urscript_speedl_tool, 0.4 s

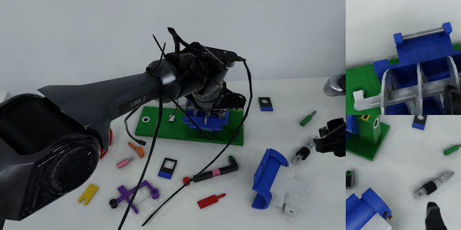R 252 373 310, -5 74 67, 98 -10 18, 36. L 65 454 467, 15 83 53, 93 6 -37, 3. Camera 547, -4 72 69, 100 5 0

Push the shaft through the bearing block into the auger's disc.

speedl(in_tool([0.001, 0.036, 0.143, -0.70, -0.71, 0.86]), a=5) # right
rq_move(180) # right
speedl(in_tool([0.000, 0.000, 0.000, 0.00, 0.00, 0.00]), a=5) # left
rq_move(255) # left
